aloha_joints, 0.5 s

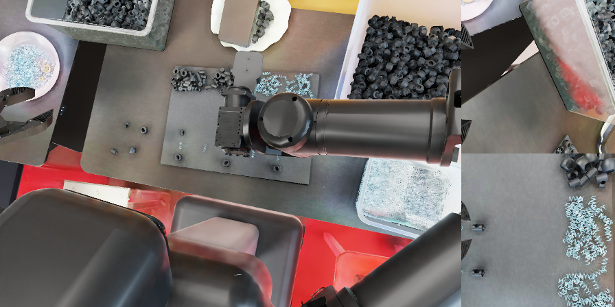R joints 87 -139 -69 -133 -162 0 -73, 277 -72 71, 2 0 -100, 6 -100 0, 17. L joints 43 21 53 -144 7 48 -69, 265 401 117, 60 -39 -70, -54 -84 -1, 65. Camera 181 -170 850, 7 18 -98, 19 -97 -16
[0.746, 0.368, 0.933, -2.516, 0.119, 0.834, -1.205, 0.68, 1.525, -2.422, -1.196, -2.324, -2.830, -0.008, -1.273, 0.18]

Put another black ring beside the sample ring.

[0.768, 0.442, 0.895, -2.552, 0.095, 0.886, -1.212, 0.43, 1.446, -2.383, -1.201, -2.399, -2.867, -0.032, -1.286, 0.72]
